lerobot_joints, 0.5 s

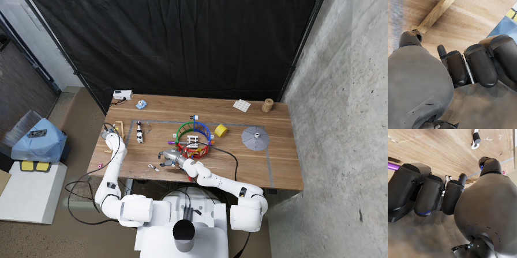R joints -30 -30 -72 -117 -27 -31 10, 379 221 107, -8 45 -89, -95 -31 -7, 33, tips -74 -142 230, -70 -183 231, -31 -138 134, -12 -143 127, 7 -146 125. L joints 44 46 11 -87 46 45 -36, 558 561 65, 0 -7 -100, 45 89 -6, 34, tips -54 149 220, -53 193 221, -18 147 127, 0 153 117, 17 159 112. Camera -125 -11 1378, 51 2 -86, 5 -100 1
{"right_j1.pos": -29.6, "right_j2.pos": -30.1, "right_j3.pos": -71.7, "right_j4.pos": -117.1, "right_j5.pos": -26.6, "right_j6.pos": -30.7, "right_j7.pos": 10.1, "right_grip.pos": 34, "right_thumb_x.pos": -73.8, "right_thumb_y.pos": -141.5, "right_thumb_z.pos": 230.1, "right_index_x.pos": -70.2, "right_index_y.pos": -183.1, "right_index_z.pos": 230.7, "right_middle_x.pos": -30.6, "right_middle_y.pos": -137.6, "right_middle_z.pos": 134.4, "right_ring_x.pos": -12.2, "right_ring_y.pos": -142.6, "right_ring_z.pos": 127.0, "right_little_x.pos": 6.6, "right_little_y.pos": -146.0, "right_little_z.pos": 125.4, "left_j1.pos": 44.3, "left_j2.pos": 45.7, "left_j3.pos": 10.9, "left_j4.pos": -87.1, "left_j5.pos": 45.8, "left_j6.pos": 45.5, "left_j7.pos": -36.1, "left_grip.pos": 36, "left_thumb_x.pos": -53.6, "left_thumb_y.pos": 148.6, "left_thumb_z.pos": 220.2, "left_index_x.pos": -53.2, "left_index_y.pos": 192.8, "left_index_z.pos": 221.0, "left_middle_x.pos": -17.8, "left_middle_y.pos": 147.0, "left_middle_z.pos": 126.6, "left_ring_x.pos": -0.4, "left_ring_y.pos": 153.0, "left_ring_z.pos": 117.1, "left_little_x.pos": 17.2, "left_little_y.pos": 158.9, "left_little_z.pos": 112.1}

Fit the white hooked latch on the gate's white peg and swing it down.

{"right_j1.pos": -30.4, "right_j2.pos": -27.2, "right_j3.pos": -71.6, "right_j4.pos": -112.5, "right_j5.pos": -21.8, "right_j6.pos": -30.2, "right_j7.pos": 7.1, "right_grip.pos": 37, "right_thumb_x.pos": -73.7, "right_thumb_y.pos": -141.7, "right_thumb_z.pos": 230.1, "right_index_x.pos": -70.1, "right_index_y.pos": -182.9, "right_index_z.pos": 230.6, "right_middle_x.pos": -30.6, "right_middle_y.pos": -137.6, "right_middle_z.pos": 134.4, "right_ring_x.pos": -12.2, "right_ring_y.pos": -142.7, "right_ring_z.pos": 127.0, "right_little_x.pos": 6.6, "right_little_y.pos": -146.2, "right_little_z.pos": 125.3, "left_j1.pos": 44.3, "left_j2.pos": 45.7, "left_j3.pos": 10.9, "left_j4.pos": -87.1, "left_j5.pos": 45.8, "left_j6.pos": 45.5, "left_j7.pos": -36.1, "left_grip.pos": 39, "left_thumb_x.pos": -53.5, "left_thumb_y.pos": 148.8, "left_thumb_z.pos": 220.2, "left_index_x.pos": -53.0, "left_index_y.pos": 192.4, "left_index_z.pos": 220.9, "left_middle_x.pos": -17.8, "left_middle_y.pos": 147.0, "left_middle_z.pos": 126.6, "left_ring_x.pos": -0.4, "left_ring_y.pos": 152.9, "left_ring_z.pos": 117.3, "left_little_x.pos": 17.2, "left_little_y.pos": 158.9, "left_little_z.pos": 112.1}
